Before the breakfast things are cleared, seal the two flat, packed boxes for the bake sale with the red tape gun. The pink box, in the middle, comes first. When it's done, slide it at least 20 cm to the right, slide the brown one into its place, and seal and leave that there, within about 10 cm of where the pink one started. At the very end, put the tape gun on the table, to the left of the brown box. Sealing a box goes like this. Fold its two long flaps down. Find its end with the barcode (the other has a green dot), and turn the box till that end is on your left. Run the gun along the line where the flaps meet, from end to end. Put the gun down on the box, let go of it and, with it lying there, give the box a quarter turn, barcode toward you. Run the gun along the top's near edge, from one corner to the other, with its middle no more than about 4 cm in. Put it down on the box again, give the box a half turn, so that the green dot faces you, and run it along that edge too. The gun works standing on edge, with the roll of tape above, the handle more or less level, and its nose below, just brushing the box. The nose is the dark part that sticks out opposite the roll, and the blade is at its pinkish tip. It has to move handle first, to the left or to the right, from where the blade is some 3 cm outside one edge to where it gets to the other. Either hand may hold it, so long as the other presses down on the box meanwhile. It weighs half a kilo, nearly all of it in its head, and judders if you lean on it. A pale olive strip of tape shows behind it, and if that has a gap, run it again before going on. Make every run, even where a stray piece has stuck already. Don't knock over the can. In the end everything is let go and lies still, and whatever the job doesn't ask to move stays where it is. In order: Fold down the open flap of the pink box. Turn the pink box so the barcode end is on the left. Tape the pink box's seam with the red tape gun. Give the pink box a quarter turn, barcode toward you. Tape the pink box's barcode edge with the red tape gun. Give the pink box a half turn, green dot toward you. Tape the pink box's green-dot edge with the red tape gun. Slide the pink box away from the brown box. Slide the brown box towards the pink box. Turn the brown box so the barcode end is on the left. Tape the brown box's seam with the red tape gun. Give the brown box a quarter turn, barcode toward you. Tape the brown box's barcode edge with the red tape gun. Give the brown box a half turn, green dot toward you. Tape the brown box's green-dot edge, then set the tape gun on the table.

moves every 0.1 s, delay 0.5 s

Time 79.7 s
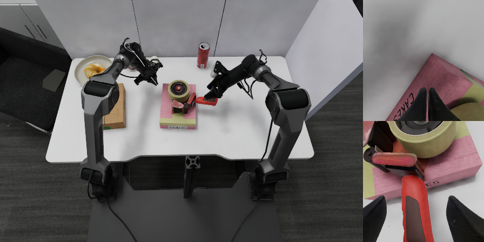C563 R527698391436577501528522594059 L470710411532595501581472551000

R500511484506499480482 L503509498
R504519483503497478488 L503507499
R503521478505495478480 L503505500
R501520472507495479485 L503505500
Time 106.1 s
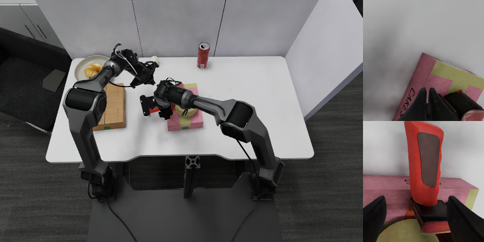C563 R479703375490594532474466590059 L468700404535591520576459550000

R503502509503499499500 L492496510504497501500
R502501507 L496497506
R502501505 L499498503
R502501502
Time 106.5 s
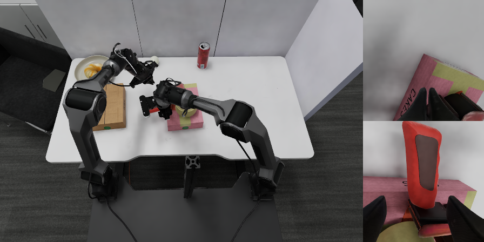C563 R478703375489594533473465590059 L466700405535592521576460551000

hold
hold
hold
hold
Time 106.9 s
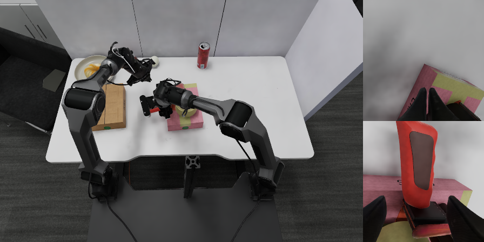C563 R478704377490593536471463588059 L463699408533591525575459552000

R499509503
R498519507500501500500
R497527510500502500494
R497531511500502499494
R498526509500501500493
R498520507
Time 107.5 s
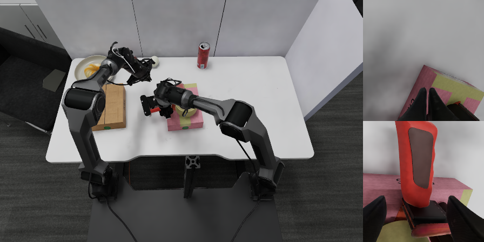C563 R479704378490593536471463588059 L463699408533591525575459552000

R498512505500501501495
R498509504
R499503501500501500494
R499497499500501501495
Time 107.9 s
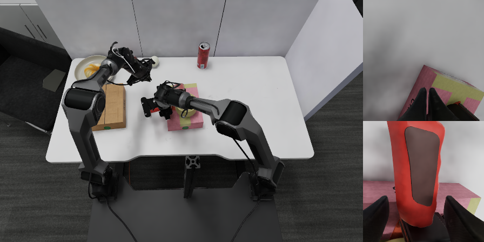C563 R478713380491593536471463588053 L463699408533591525575459553000

R500496499500501500460
R500497500500501500460
R501498499500501500470
R500497499500501500470
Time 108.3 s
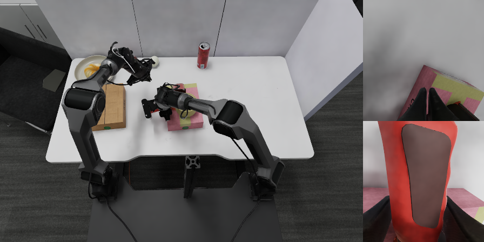C563 R478717382491593536471463588046 L463699408533591525575459553000

R500497499499501500470
R502489498
R505482498500501500490
R507471497
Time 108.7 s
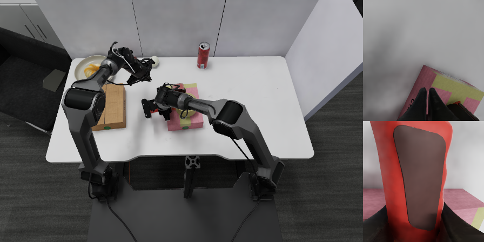C563 R478717382490593536471463588031 L463699408533591525575459552000

R510460496
R512454495
R513452495
R513453495
R513454494
R507464497502498502490
R502473498502498503490
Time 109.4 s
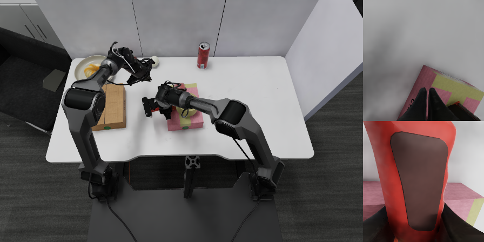C563 R480712381491593535472464589031 L463699408533591525575459552000

R500479500503498502490
R500482501503498502490
R499481502503498502490
R498481502503498503490
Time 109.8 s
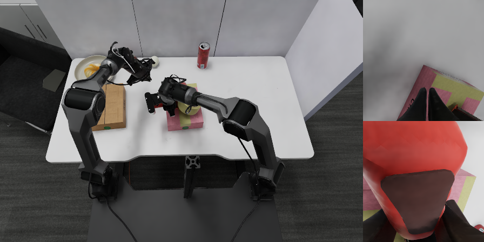C563 R484702379493594534473465590031 L463699408533591525575459552000

R498483502503499503490
R498487502
R498493502
R499497501
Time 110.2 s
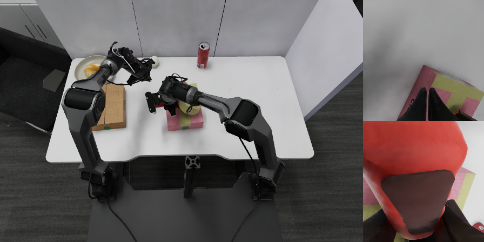C563 R485701378493594534472466590031 L463699408533591525575459552000

hold
hold
hold
R503491498498506505490
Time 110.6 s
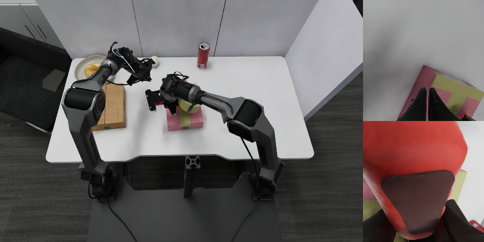C563 R485697379491593536472463589031 L463699408533591525575459552000

R504482496496512510490
R505478494495516514490
R506478493493518516490
R506483492492518516490
R504485493492518517490
R502486494493518519490
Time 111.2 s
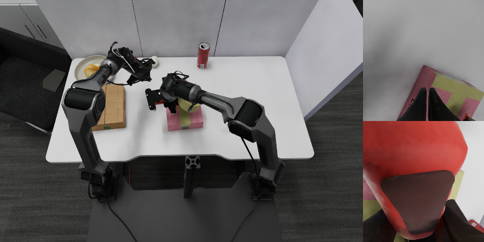C563 R485695379489593536475462589031 L463699408533591525575459552000

R500486495493518520490
R498487496493518520490
R497487496493518520490
R497488497493518521490
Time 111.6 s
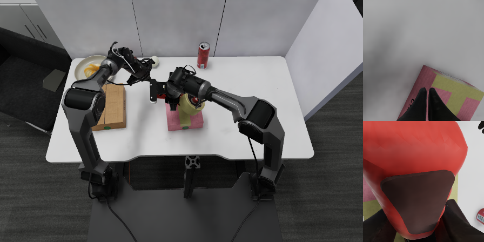C563 R487686377482592534498465594031 L463699408533591525575459552000

R497489497493518522490
R496490498493518522490
R495491498493518522490
R494491499493518523490
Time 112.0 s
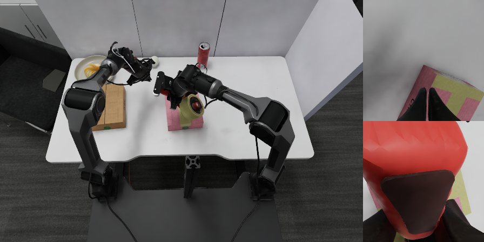C563 R489681375472590532522473594031 L463699408533591525575459552000

R494491500493518523490
R494491501493518524490
R494491501493519524490
R494491502493519525490
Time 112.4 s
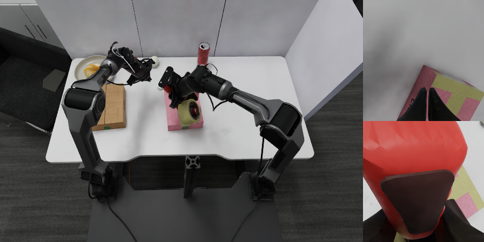C563 R491678373462586533543484589031 L463699408533591525575459552000

R494491503493519525490
R494491504493518526490
R494490505493518526490
R494490506493518527490
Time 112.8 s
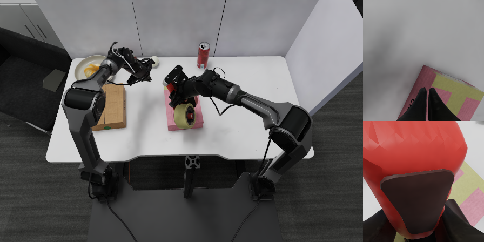C563 R491677372453581536560499580031 L463699408533591525575459552000

R495490507493519527490
R496490508494519527490
R496490508494519528490
R496490507493519528490
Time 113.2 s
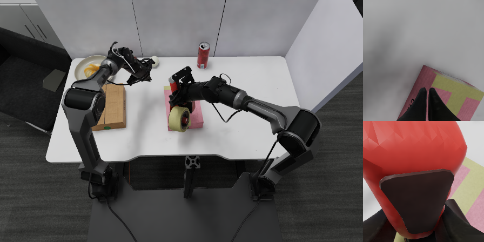C563 R492676371445573540571517568031 L463699408533591525575459552000

R496489507493518529490
R497489507493518529490
R497489507493518529490
R498490506492518529490
